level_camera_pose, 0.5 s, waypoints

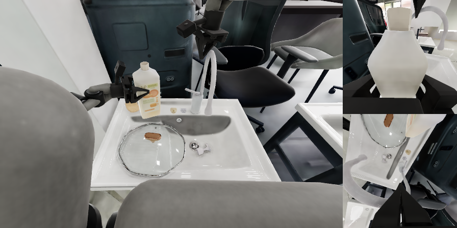R 110 194 475, -9 99 5, -46 -8 88, 0. L -109 318 462, 91 14 39, 39 1 -92, 61. Base. Camera 500, 0 72 69, 100 0 0
R528549369491599505454492588000 L473580365591514539539501408061 B500500500

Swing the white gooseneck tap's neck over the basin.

R529548368493600503453494588000 L479585378593515534534500406020 B500500501
